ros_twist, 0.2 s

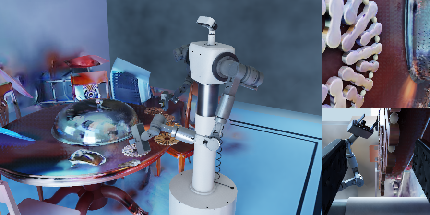R 125 -593 14, 61 80 -1, 0 -1 -100, 46. L 559 97 58, 18 -80 -58, 11 -57 82, 93. Camera 948 1676 882, -32 -88 -34, -94 34 0

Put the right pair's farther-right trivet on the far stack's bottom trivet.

right_twist: {linear: {x: 0.016, y: 0.021, z: -0.010}, angular: {x: 0.00, y: 0.00, z: 0.00}}
right_gripper: {position: 0.046}
left_twist: {linear: {x: -0.044, y: 0.019, z: -0.001}, angular: {x: 0.00, y: 0.00, z: -0.02}}
left_gripper: {position: 0.094}
